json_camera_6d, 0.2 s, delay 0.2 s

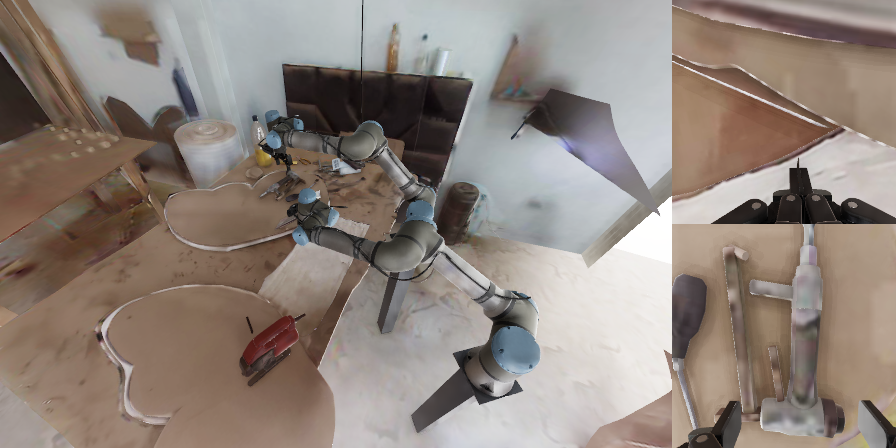R -305 -330 1517, 2 69 73, -76 -46 46, 87. L -168 68 1351, -15 60 78, 66 -53 53, 1. Camera 1005, 0 -72 -70
{"right": {"position": [-0.305, -0.330, 1.517], "rotation": [-0.649, 0.562, -0.513, -0.761, -0.459, 0.459], "gripper": 0.087}, "left": {"position": [-0.168, 0.068, 1.351], "rotation": [-0.733, -0.602, 0.316, 0.662, -0.527, 0.533], "gripper": 0.001}}

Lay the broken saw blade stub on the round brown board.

{"right": {"position": [-0.305, -0.330, 1.517], "rotation": [-0.649, 0.562, -0.514, -0.761, -0.459, 0.458], "gripper": 0.087}, "left": {"position": [-0.171, 0.050, 1.325], "rotation": [-0.732, -0.605, 0.313, 0.662, -0.527, 0.533], "gripper": 0.001}}
